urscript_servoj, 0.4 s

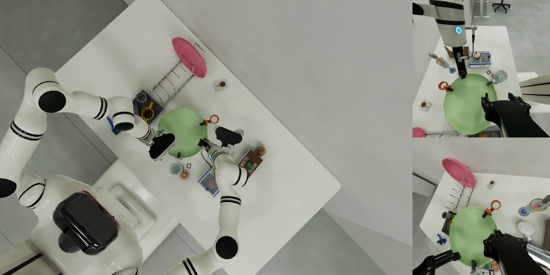R joints 68 86 27 51 116 -50 -177, 431 -66 122, 10 42 -90, 36 -86 -36, 4. L joints -100 -73 11 -89 30 -24 57, 303 21 171, -2 -37 -93, -100 2 1, 66. Camera 368 -105 1354, 6 4 -100, 68 -73 1
servoj([1.1931, 1.4955, 0.4686, 0.8885, 2.0180, -0.8743, -3.0959]) # right
rq_move(241) # right
servoj([-1.7371, -1.2805, 0.1976, -1.5586, 0.5313, -0.4247, 0.9867]) # left
rq_move(5) # left

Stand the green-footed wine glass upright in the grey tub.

rq_move(255) # right
servoj([-1.8495, -1.4041, 0.1615, -1.4423, 0.5228, -0.5284, 0.9414]) # left
rq_move(3) # left
